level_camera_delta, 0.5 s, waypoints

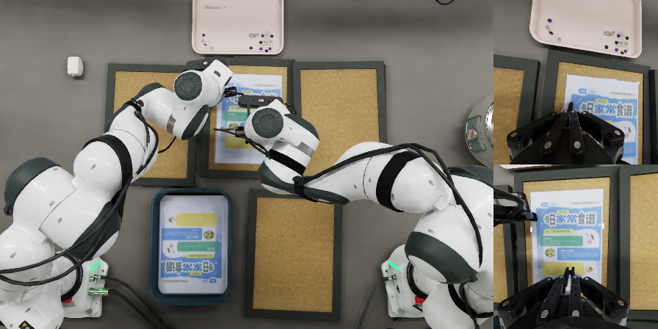R 31 1192 201, -6 99 9, 100 6 -3, 9. L -76 1240 342, 17 96 21, 98 -19 7, 0. Camera 1267, 0 100 9, 100 0 0

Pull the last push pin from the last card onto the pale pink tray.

R508496704528497519491 L500508498499500501499
